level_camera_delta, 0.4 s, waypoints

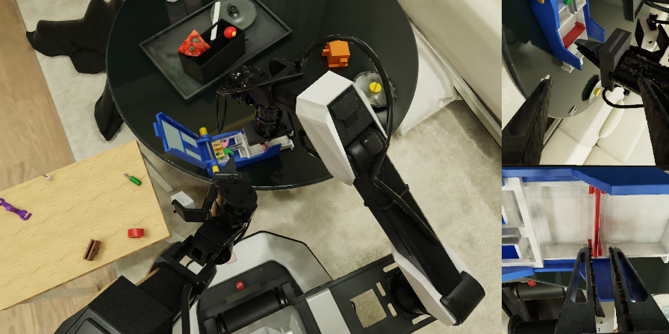R 38 690 317, 1 100 -1, 95 -1 32, 12. L -30 585 193, 12 58 81, -7 -81 59, 68. Camera 742, 0 94 34, 100 0 0

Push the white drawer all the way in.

R497486503502500502499 L500500500500500500499
